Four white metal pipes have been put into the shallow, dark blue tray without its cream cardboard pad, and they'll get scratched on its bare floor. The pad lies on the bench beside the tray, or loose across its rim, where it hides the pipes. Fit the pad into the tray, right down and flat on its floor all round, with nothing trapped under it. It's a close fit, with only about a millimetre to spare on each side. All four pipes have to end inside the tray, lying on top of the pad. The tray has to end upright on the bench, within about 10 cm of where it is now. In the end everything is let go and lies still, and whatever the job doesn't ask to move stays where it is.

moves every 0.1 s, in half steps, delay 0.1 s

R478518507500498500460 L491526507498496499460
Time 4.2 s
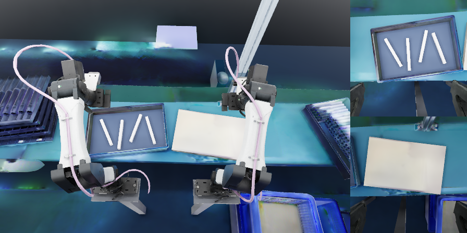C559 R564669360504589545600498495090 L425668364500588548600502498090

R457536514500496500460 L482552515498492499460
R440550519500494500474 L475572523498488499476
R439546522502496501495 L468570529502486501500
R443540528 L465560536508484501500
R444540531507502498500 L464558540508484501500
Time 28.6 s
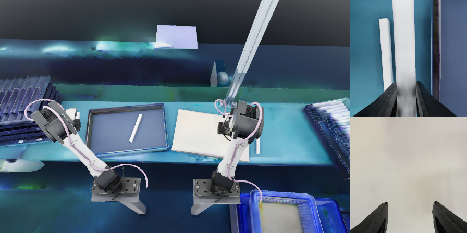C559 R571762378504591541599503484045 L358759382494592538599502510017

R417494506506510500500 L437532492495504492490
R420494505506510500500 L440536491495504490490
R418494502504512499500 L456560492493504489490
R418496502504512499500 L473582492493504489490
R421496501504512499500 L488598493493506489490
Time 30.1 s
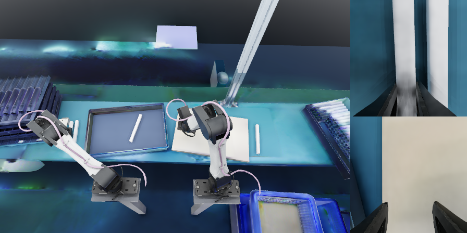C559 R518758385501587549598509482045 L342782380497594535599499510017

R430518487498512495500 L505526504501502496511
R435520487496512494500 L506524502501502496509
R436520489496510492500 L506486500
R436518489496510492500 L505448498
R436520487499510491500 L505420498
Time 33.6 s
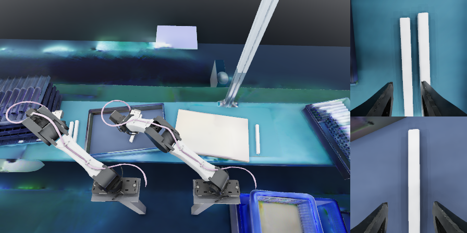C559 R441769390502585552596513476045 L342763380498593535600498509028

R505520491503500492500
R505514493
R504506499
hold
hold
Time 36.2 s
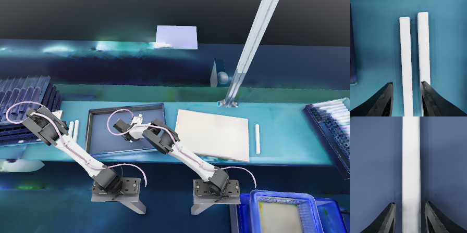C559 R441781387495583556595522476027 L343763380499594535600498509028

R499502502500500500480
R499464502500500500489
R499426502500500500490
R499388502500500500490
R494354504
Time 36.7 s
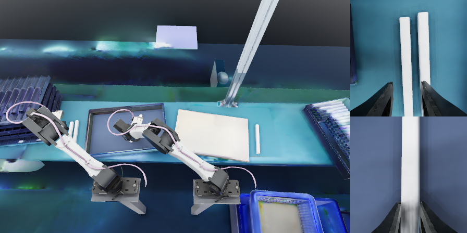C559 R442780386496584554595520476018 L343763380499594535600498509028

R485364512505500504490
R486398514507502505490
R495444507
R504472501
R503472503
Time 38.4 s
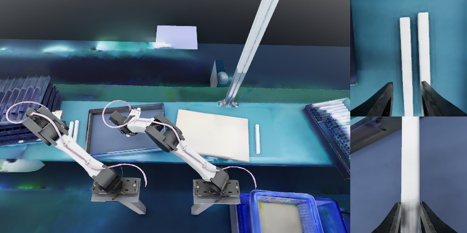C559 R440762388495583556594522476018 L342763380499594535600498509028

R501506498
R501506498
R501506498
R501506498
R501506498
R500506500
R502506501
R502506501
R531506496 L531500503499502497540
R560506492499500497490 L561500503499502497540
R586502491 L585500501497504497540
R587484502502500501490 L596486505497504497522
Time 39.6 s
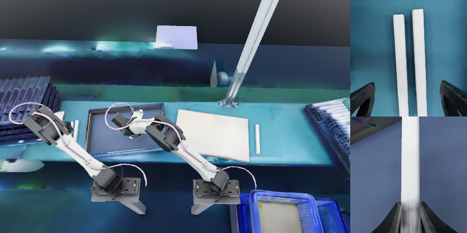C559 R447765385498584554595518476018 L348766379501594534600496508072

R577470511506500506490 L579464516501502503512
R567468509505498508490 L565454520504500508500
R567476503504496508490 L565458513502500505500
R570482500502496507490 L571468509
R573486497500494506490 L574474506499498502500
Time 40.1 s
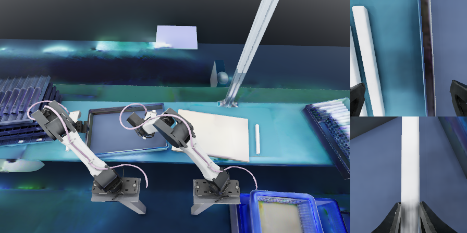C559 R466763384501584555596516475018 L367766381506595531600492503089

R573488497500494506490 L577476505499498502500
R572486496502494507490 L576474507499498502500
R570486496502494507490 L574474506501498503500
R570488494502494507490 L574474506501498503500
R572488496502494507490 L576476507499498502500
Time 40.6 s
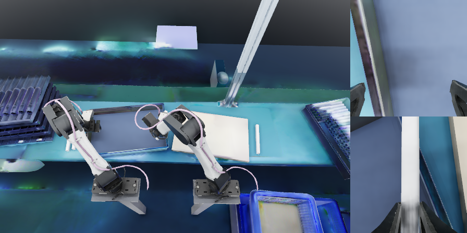C559 R486763383502584554596513475018 L387765382510596528599490500089

R572488496501494504490 L576476507
R572490494501494504490 L577476505499498502500
R572490494501492504490 L578478503
R572492490500492506490 L575478504499498502500
R574492491500492506490 L576480502499498502500
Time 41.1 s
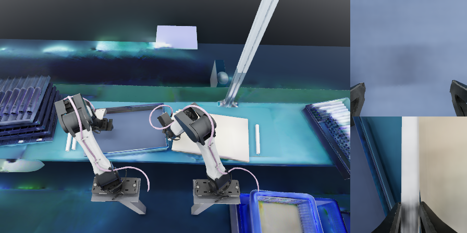C559 R502762381504584554596512475018 L403765383512596525599489497089

R571492492502492507490 L578480503500496500500
R569492493502492505490 L577480500498496499500
R569492493502490505490 L577480500
R569492491502490505490 L578480503498496499500
R569492491502490505490 L577482498
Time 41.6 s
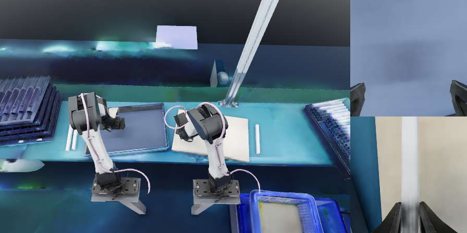C559 R522762380506585553596510474018 L422764385514596522599487493089

R569492491502490505490 L577482498498496499500
R569492491502488505490 L578482496
R567492490502488505490 L575482498498496499500
R567492490502488505490 L575482500
R565492490502486505490 L575482500498496499500
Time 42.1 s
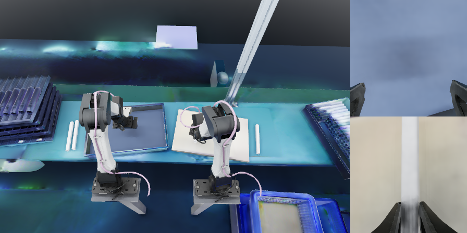C559 R541762378507585552596508473018 L440764385517597519598485491089

R564494489503486503490 L573482503
R564494489503486503490 L576482507498496499500
R564494489503486503490 L576482507
R564494489502486505490 L575486504496496499500
R565494490502484505490 L573494497492496499500
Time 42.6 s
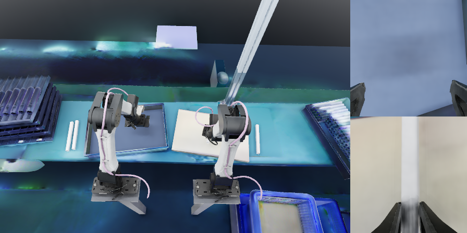C559 R557761376509585551596506473018 L456762387519596520598483488089

R564494489502484505490 L573500493489496500500
R559494490502484505490 L572504490489496500500
R558494492502484505490 L573506486489496500500
R560496494502484505490 L572506488489496500500
R560498492502484505490 L572504490489496502500
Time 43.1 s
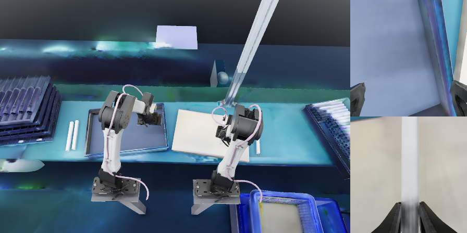C559 R576761375511585552596504473018 L474761389523596517597480485089

R559502490500484506490 L573504493489496502500
R556508486499484508490 L572504490490496503500
R551514482497484509490 L570506489490496503500
R550518480496484511490 L569506487489496502500
R548518479496484511490 L570506489489498502500
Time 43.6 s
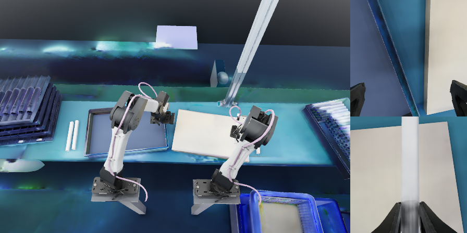C559 R597759374514584553597500475018 L494761390526596514596477484089

R547516481498486512490 L567506490489498502500
R549516484498486512490 L568506489489498502500
R549518484498486512490 L569510487489498502500
R546518485500486513490 L568510484489500502500
R546518485500488513490 L542520483489498502500
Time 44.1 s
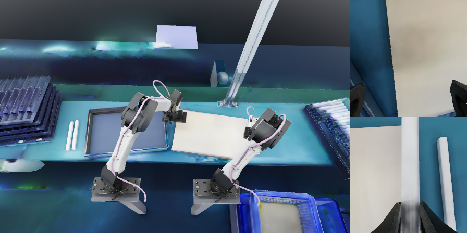C559 R615759372516584552597496476018 L512761392528595512595474482089

R544518484499488515490 L517526483490498505500
R541518487499488515490 L498532482492496505500
R517518489501488515490 L490526488494496506500
R506520489501488515490 L490516492494496504500
R497524490502490518490 L492506497497496503500
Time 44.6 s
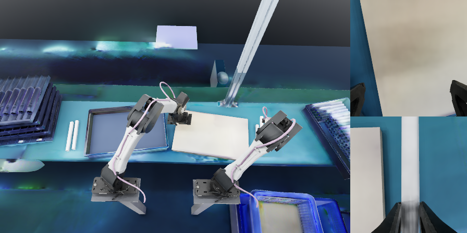C559 R629758370517585551597494478018 L516765390528596509595474482089

R500524494503492516490 L494502498
R502520494505492517490 L493502495
R495518496505492517490 L493504495
R492518499505494517490 L493504495
R487518500505494517490 L493504495
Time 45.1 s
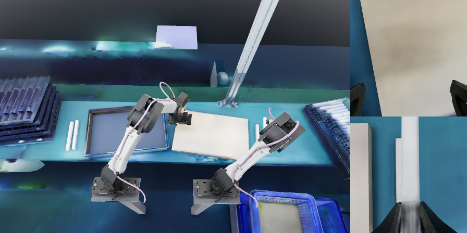C559 R636759369516585550598494480018 L516765390527596509595474483089

R485518499505494517490 L493504495
R488518498505494515490 L494502498
R488518498505494515490 L496502499
R484518498505496515490 L496502499
R477518500507496515490
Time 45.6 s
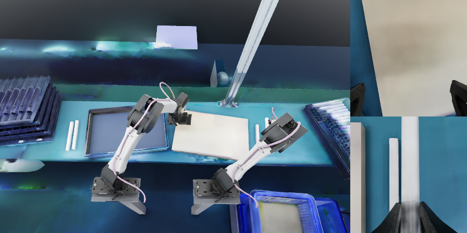C559 R639760369516586549598493480018 L515766390527596508595475484089

R472518500506496517490
R472518500506496517490
R472518500506496517490
R474516501507496515490
R477514500506496513490
R482506502505496510490
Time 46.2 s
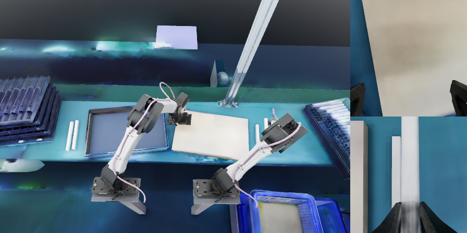C559 R637761368512585550598497481018 L515766390527596508595475484089

R489502502502498505490
R493502502
hold
hold
hold
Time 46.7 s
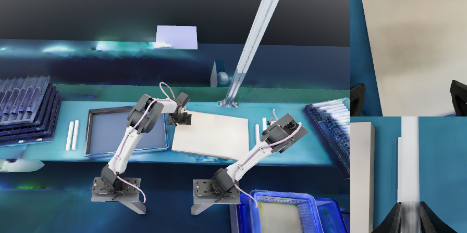C559 R636762369509585552598500482017 L515766390527596508595475484089

R514528497
R529554496
R540566495
R537568498
R528564506503498491490
R521560512506498489490
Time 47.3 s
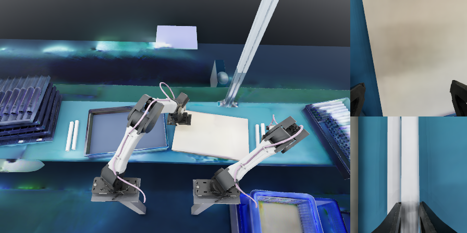C559 R638775366506587550598504481017 L515766389527596508595475484089

R519552513505498491490
R520540514505498491490
R518526509503500491490
R509526499498500493490
R501524492495502496514
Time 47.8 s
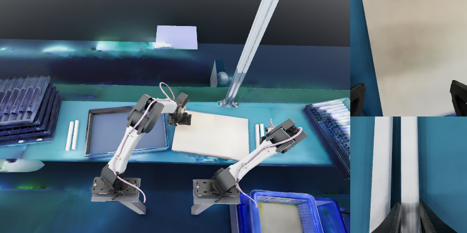C559 R640781369508584554598502483017 L515766389527596508595475484089

R498524489492502497511
R498480489492502497508
R503426492493502495500
R499378497495502496500
R500340506498500493500
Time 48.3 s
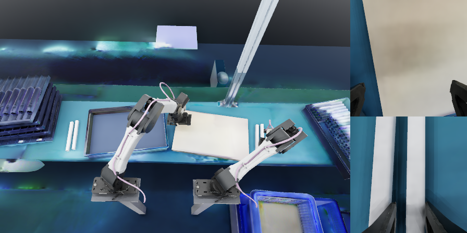C559 R638781367506585552598504482028 L515766389527596508595475484089

R481364512489500500540
R450410509476498515540
R413464506464496527540
R396490505458498534523
R420488497466500524514
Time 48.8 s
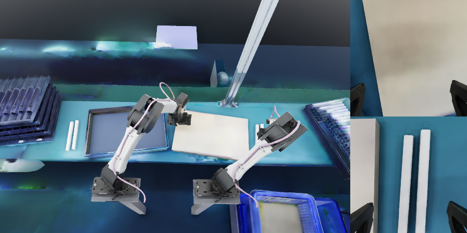C559 R630763371498590543599509486086 L515766389527596508595475484089

R429484497466502522500
R437482498469504521500
R444480501472504518500
R444486501473502516500
R447494493473502516500
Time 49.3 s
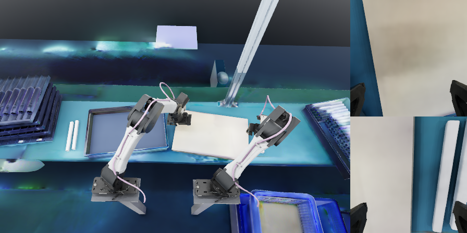C559 R619762373487594531597518486088 L515766389527596508595475484089

R455498490476502515500
R461502490479502511500
R468500488482502508500
R478504490485502505500
R488508493489502502500
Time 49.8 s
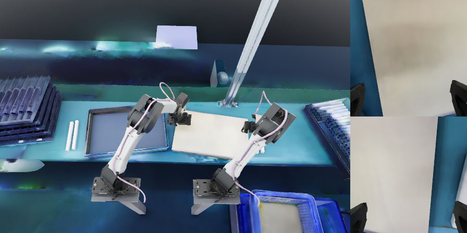C559 R611762374480596521596524484088 L515766389527596508595475484089

R491512495491502501500
R491514495491500501500
R494510498494500500500
R496506499
hold
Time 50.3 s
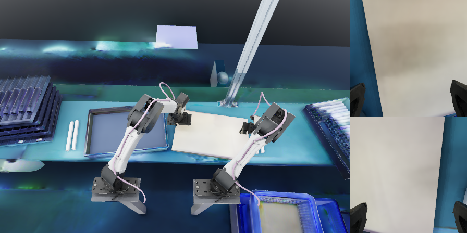C559 R610765373478596519595526483088 L515766389527596508595475484089

hold
hold
hold
hold
hold
R502496501
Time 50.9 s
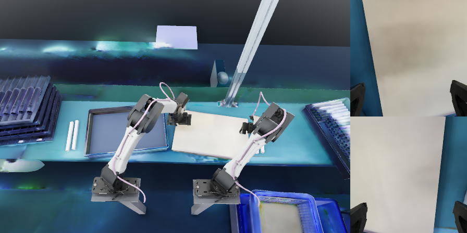C559 R610765373479596518595524483088 L515766389527596508595475484089

hold
hold
R497498497
hold
hold
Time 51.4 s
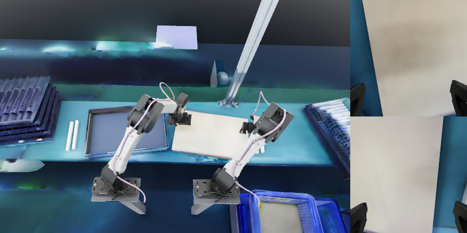C559 R610765373479596518596524482088 L515766389527596508595475484089

hold
hold
R500520506 L496520505
R501540515 L492540510
R503556516 L492556510
R503562516 L493558508
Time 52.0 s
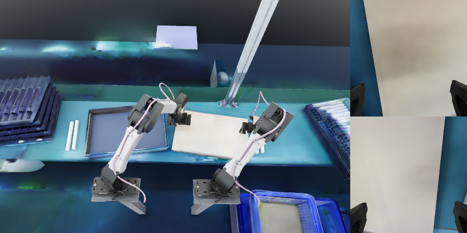C559 R610767374478596517595524482088 L514769390527596508596475485089

R504554512 L501544509
R508534514 L508522514505506498500
R510526514506500496500 L512512515505506498500
R508524514506500496500 L513510516505504498500
R507526511 L512512515505504498500
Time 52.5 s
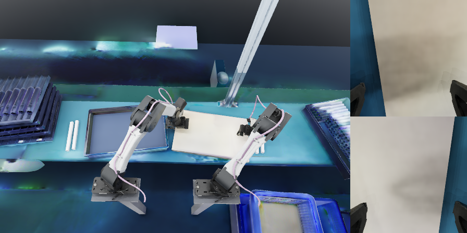C559 R609775374478596516595525482088 L512778389525597506596476485089

R504528508 L510514512505502498500
R500526506 L514514509
R496524505 L514512507
R494522504 L515510505
R495520502 L514508503
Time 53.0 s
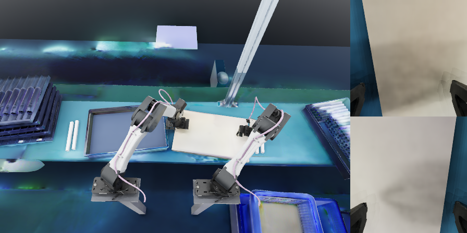C559 R610778375479596517595524483088 L513780390526596507596475485089

R493518495 L510506502
R492518493 L508506501
R492518493 L508506501
R492516493 L509506499
R494514494 L506504500
